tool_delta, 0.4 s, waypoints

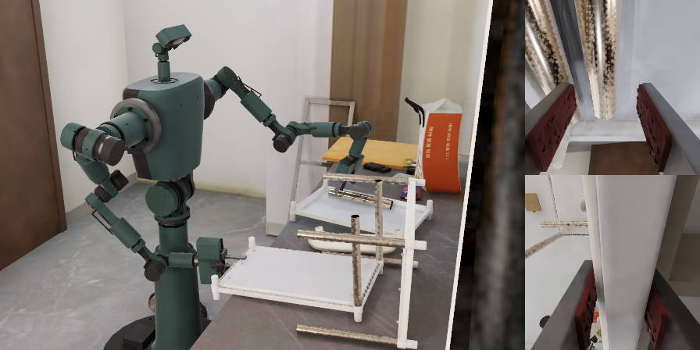R -64 921 1712, 98 -8 -20, 7 100 -3, 21. L 302 858 2193, -29 94 18, -53 0 -85, 35. Camera 929, 0 34 94, 100 0 0

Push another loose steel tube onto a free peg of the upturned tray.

R500500500500500500479 L509500525500500500501
